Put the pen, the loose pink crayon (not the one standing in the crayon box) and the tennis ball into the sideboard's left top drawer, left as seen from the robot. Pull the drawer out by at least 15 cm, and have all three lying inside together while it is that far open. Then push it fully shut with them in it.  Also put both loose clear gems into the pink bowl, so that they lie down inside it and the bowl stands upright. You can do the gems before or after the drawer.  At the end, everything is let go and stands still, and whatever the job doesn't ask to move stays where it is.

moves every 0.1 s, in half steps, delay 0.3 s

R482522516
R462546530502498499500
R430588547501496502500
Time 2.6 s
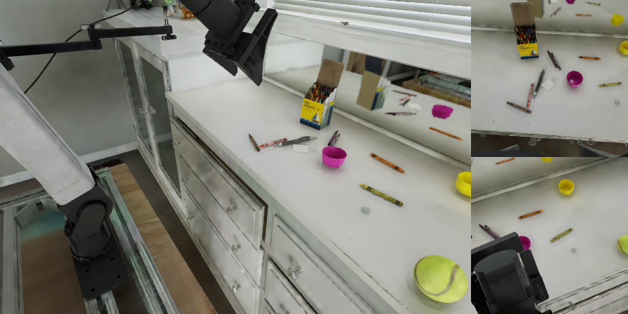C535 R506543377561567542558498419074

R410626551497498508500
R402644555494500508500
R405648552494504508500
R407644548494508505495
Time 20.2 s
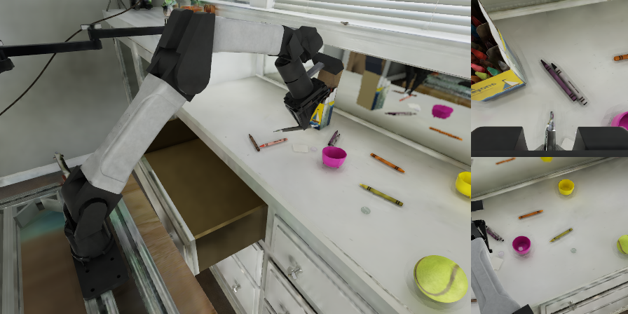C535 R547590416554582518534499406012

R507486505
hold
hold
hold
R471504493497484497490
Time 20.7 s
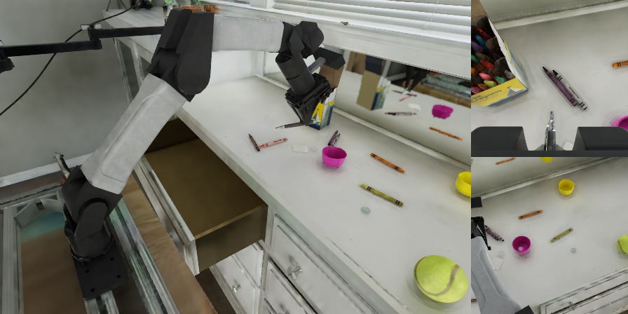C535 R549587417555581520534500406012

R441504487496466493490
R388500467489440491490
R356470468490420485490
R340446476493406480490
R338446480496398477490
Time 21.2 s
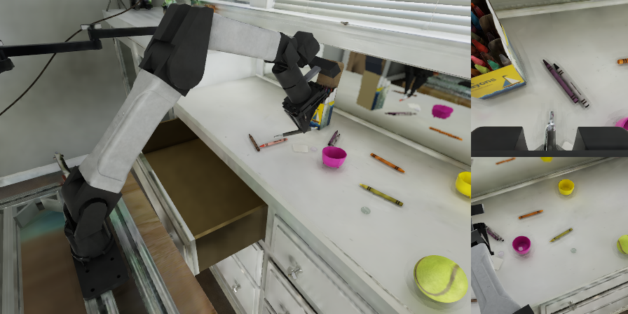C535 R543595413555581522543495410012

R339462475493396477490
R336482469490396479490
R335492467487394479490
R336492472492394478490
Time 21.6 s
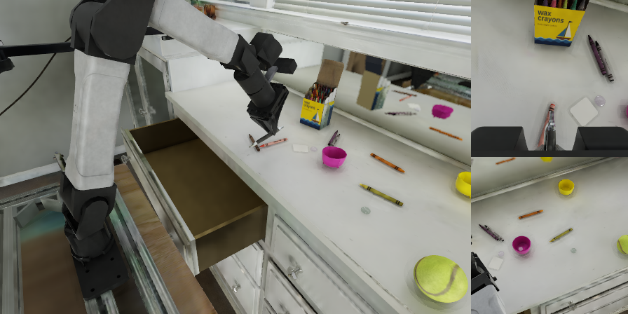C535 R519590408547576544579486440012

R347508475495398478490
R354530477496402477490
R389574481497424484490
R419608485497444490490
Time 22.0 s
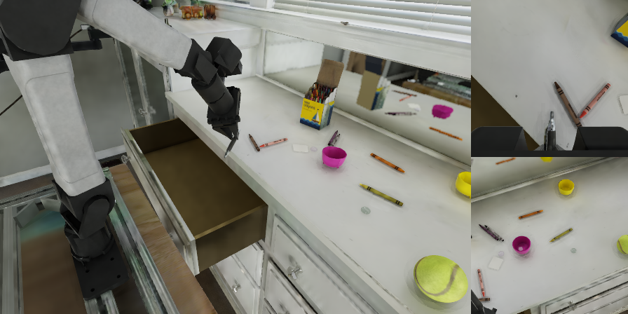C535 R493591402527577558596476487012

R456628488496468495490
R469648485493480501490
R473658481490490506490
R473656478489492509490
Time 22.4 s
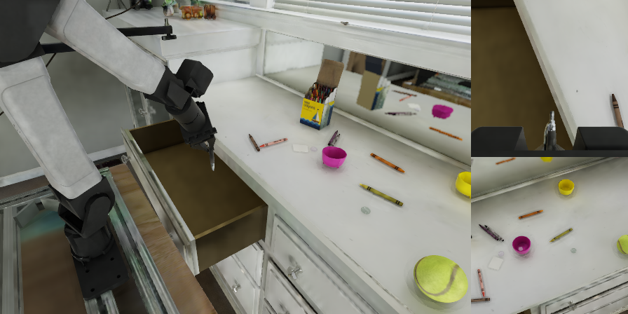C535 R482604402515573566592465517012

R476650478491494508490
R477646480494496508490
R477640480492496509490
R479634479492498509490
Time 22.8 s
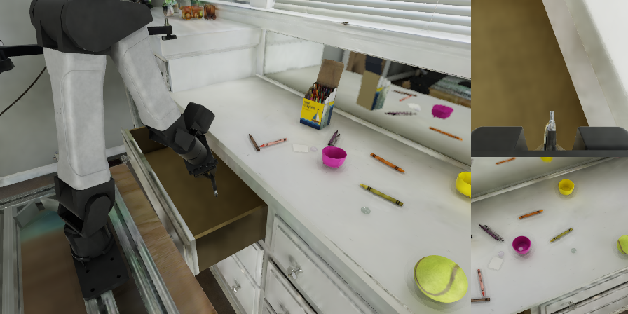C535 R482629403514574566591464520012

R488592492495498507490
R497554505
R499522511
R501514510
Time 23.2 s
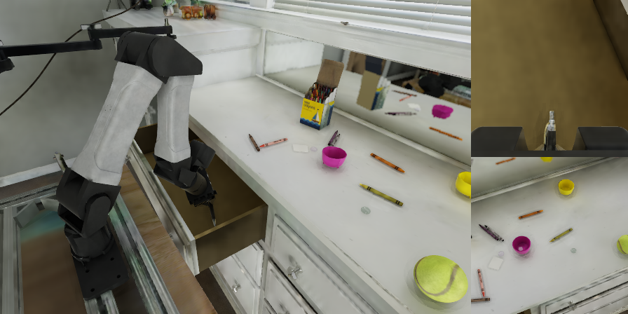C535 R479653399511578562592469523012

R495508504501498502517
R493504501501498502517
R494500502501498502516
R496500501
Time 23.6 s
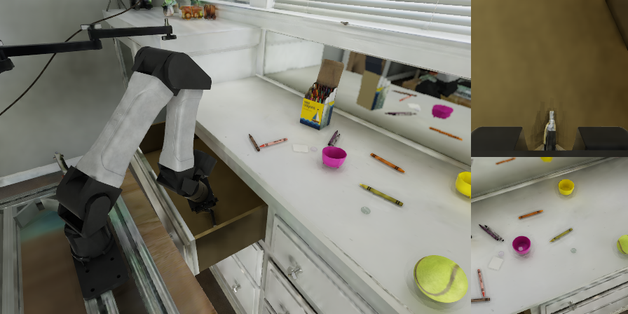C535 R480656400511577563592468522013

R494500500
R494500500
R494500500
R494500500
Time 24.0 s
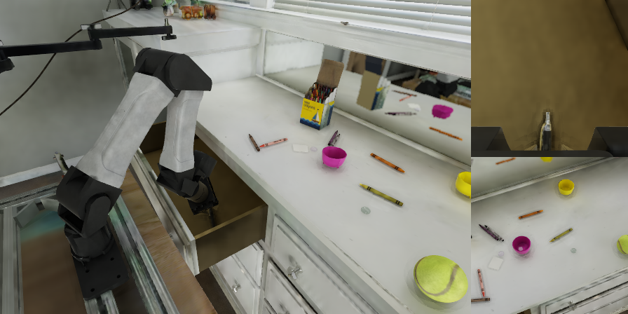C535 R481656400512576564592467522029

R496500498
R496500498
hold
hold
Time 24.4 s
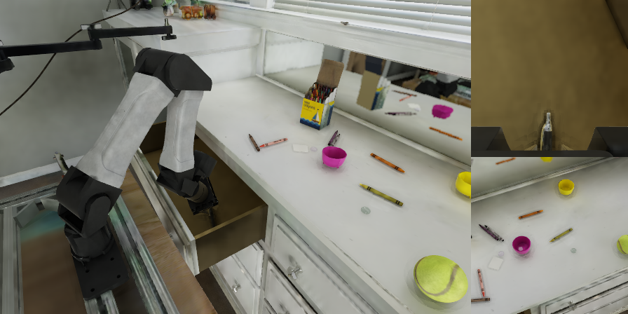C535 R480656400511576564592468523029

R497468497
R497434497
R502376506506500498500
R509332516512500492500
R512312524515500490500
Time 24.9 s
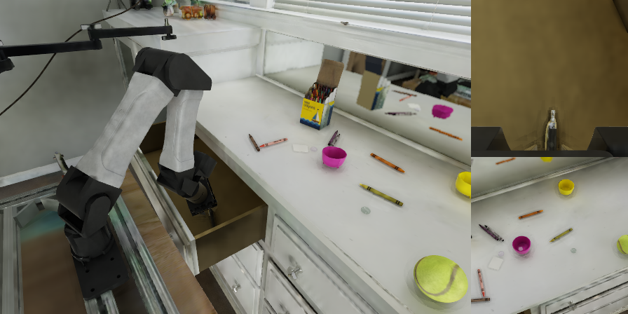C535 R478655397508580560593473524029

R510312521513500491500
R505320515512500492500
R506320516512500492500
R526312530515510493500
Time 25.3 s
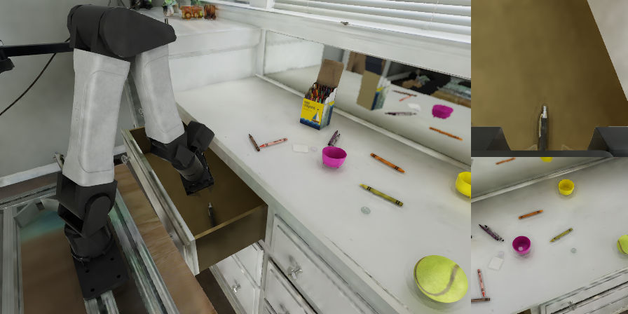C535 R477628397508580560593473524029

R540306537516520494500
R570340542513550502500
R595378537506576510500
R611426528500594518500
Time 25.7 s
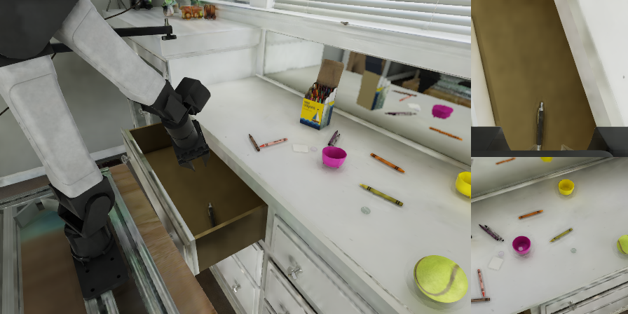C535 R477602396507581558594475524029

R618466518495606525500
R617486513492610528500
R615486515494610526500
R619480519497610524500
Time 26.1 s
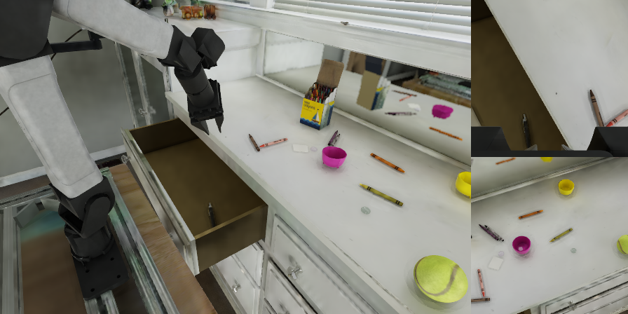C535 R490586404520582554598483489029

R619478519498612523500
R619494522498608520500
R619510525499602517500
R591530520501576510500
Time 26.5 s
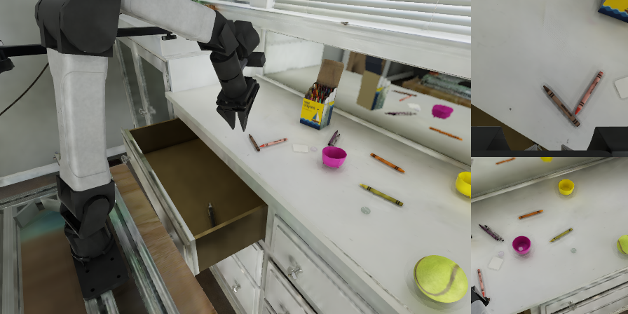C535 R506585407527590533582496443029

R564542513501550502500
R532528504502530499500
R524510503502518496500
R523496502503514495500
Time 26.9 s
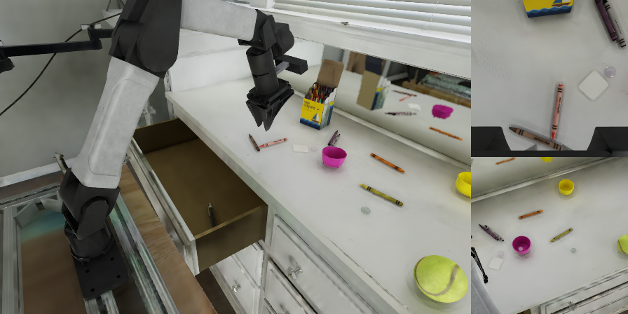C535 R520590411529594519555500416029

R523494502503510495500
R523494502502510493500
R523496502502508493500
R518498500500508494500
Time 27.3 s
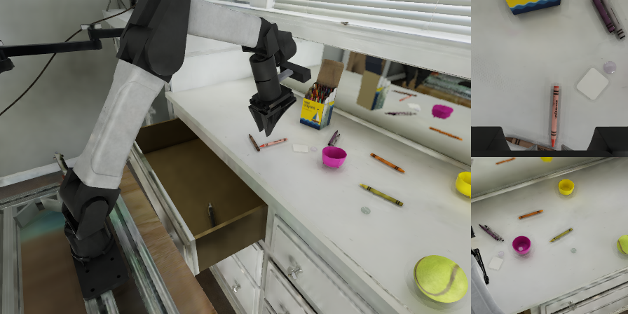C535 R520591411529594517551500414029

R511502498
R507504496
R502504499
hold
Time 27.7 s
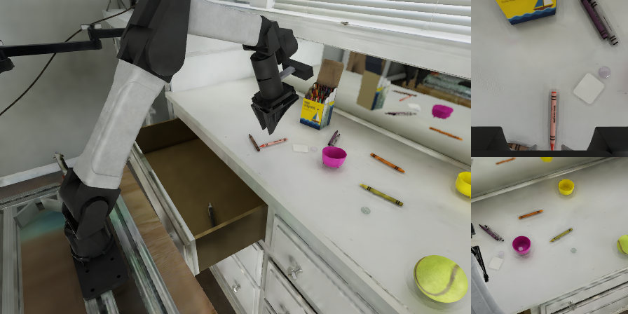C535 R522590411532593517548500412029

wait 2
R508518503
R519536507
R520548504
R517550501
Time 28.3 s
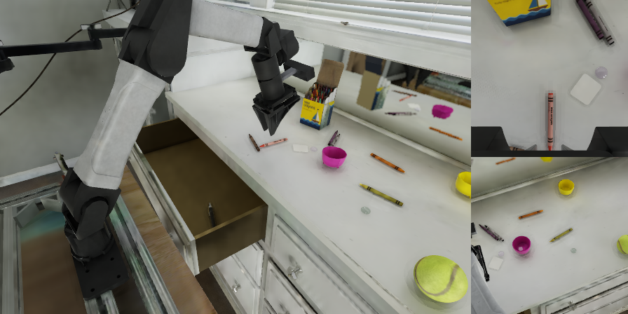C535 R523591411533593517547499412029

R511536501
R507526502
R505516503
R501512502
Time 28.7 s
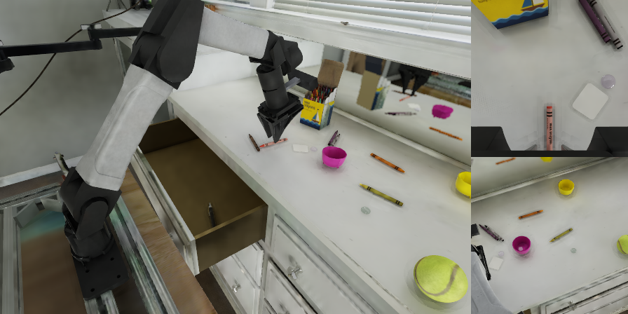C535 R527599412533593516546499411029

R500508500
R500506500
R500506500
R500506500
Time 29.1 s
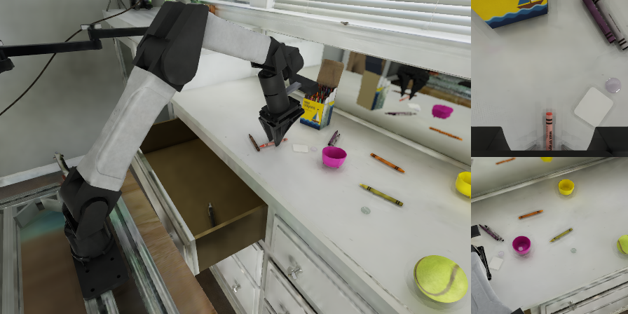C535 R527601413533593516546499411029

R500506500
R499506498
R499506498
R499506498
R499506498
R499504498
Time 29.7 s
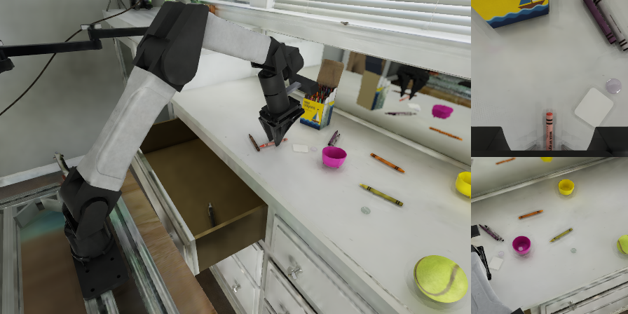C535 R527601413533593517547499412029

R499504498
R499504498
R499504498
R499504498
R499504498
R499504498
R499504498500500503471
R499504498498500501471
R497504497498500501486
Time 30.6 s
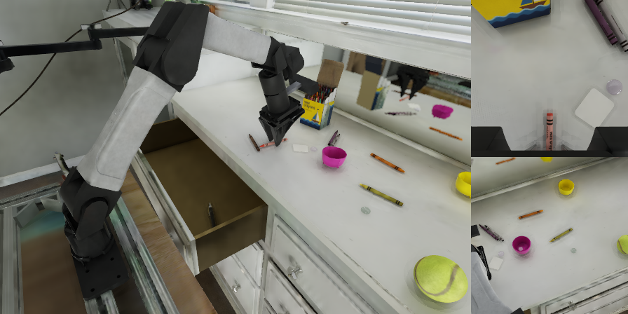C535 R527601413533593517548499412029

R499504496497500500495
R499504496497500500495
R499504496498500501495
R499486496
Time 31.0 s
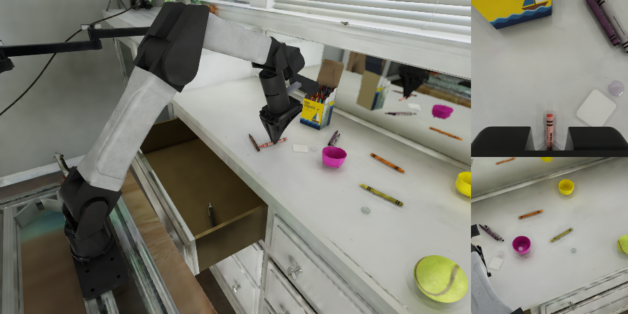C535 R528601413532593518548500412006

R499466496
R502444499
R505422503
R512416511506500492495
R512424514508500491495
R508446509506500492495
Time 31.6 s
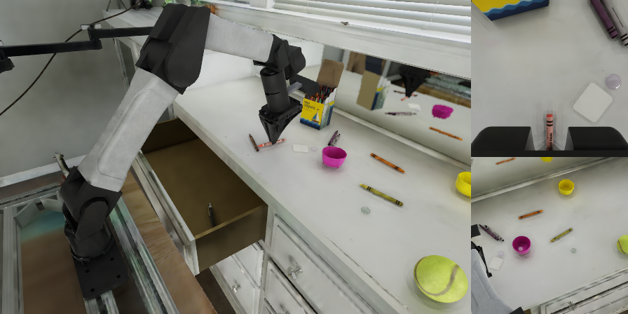C535 R526598412528595514548499412006

R502464506503500495495
R501472504
R501472504
R502470506506500495495
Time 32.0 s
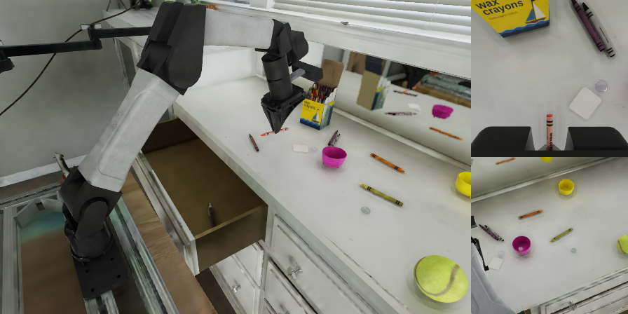C535 R528592413530594515548499412006

R502470506506500495495
R500470506505500496495
R500472506505500496495
R501474504505500496495
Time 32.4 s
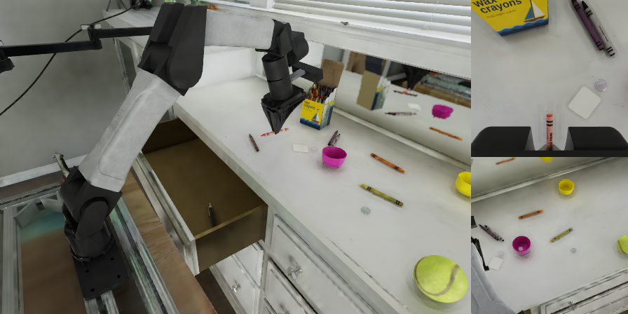C535 R528592413530594515548499412006

R500480503
R498480504
R498480504
R500482503
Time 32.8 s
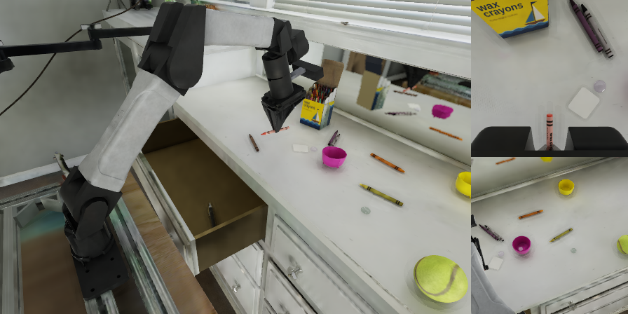C535 R528591413530594515548499412006

R500482503
R500486503
R500492503
hold
R497504500
R497504500
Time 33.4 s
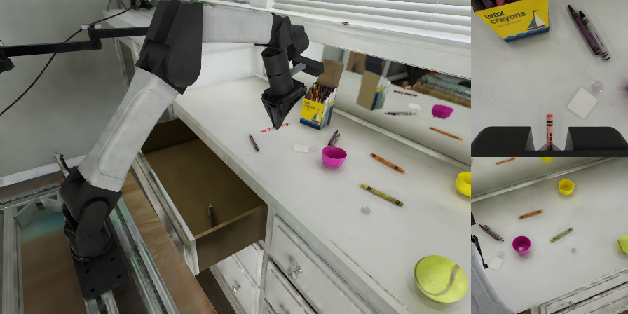C535 R528588413532593517547500412006

R497504500
R499504498
R499504498
R499504498
R497504500
R497504500
R469506503497482497495
R440506507495464491495
R394504509491436487495
R361504516487416482495
R346504514485404479495
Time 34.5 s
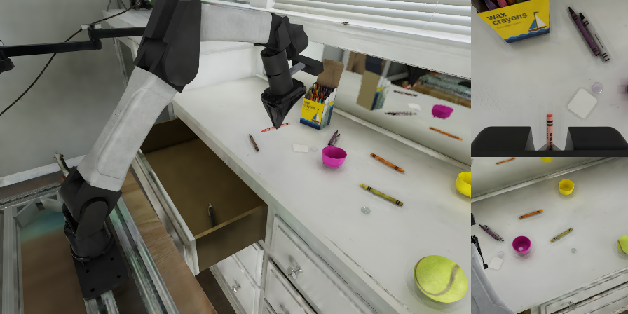C535 R526589413533592519551499414006

R346510511482400476495
R352514506482398476495
R356518504481398474495
R361534506481400474495
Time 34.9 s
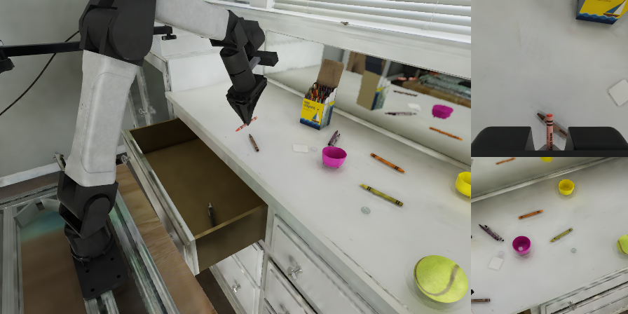C535 R501587417533589531583489445006

R362548508481402474495
R392590503482420479495
R424626497483438483495
R464652489482464489495
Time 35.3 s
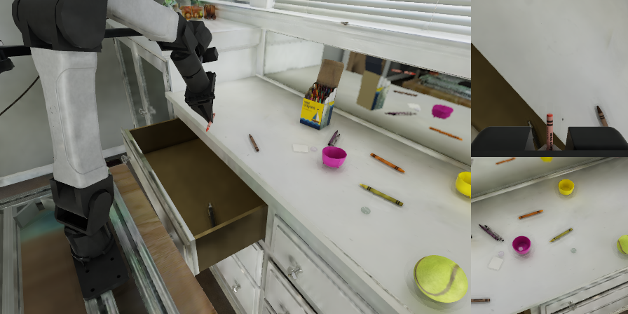C535 R476589420525587543597475495006

R489672481482480494495
R498690473477490498495
R497696463476494502495
R497692466479496503495
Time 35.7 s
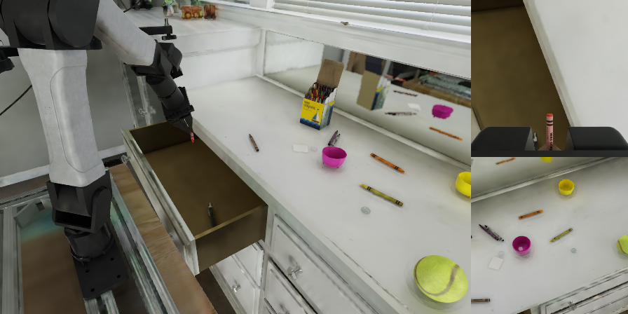C535 R467604425521583551592466517006

R497686469481496503495
R496682464481496503495
R495676460481496503495
R495640460481498503495
